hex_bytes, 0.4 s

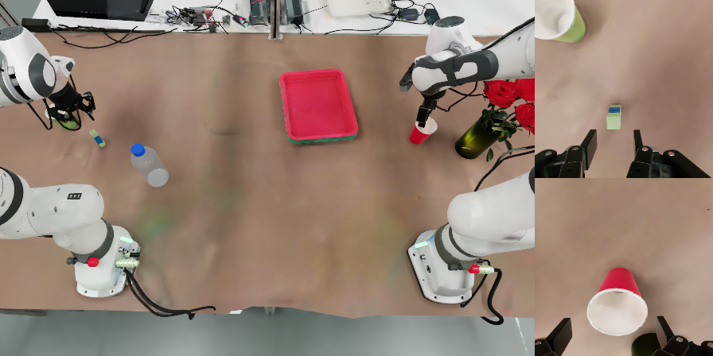R 547 911 671, 22 96 -16, 57 1 82, 88. L -631 889 653, 0 100 1, 85 -1 53, 42. Camera 1034, -1 90 43, 100 1 0

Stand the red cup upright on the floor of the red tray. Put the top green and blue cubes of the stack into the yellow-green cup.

8008008008008008000117FB7F980B80080080084F
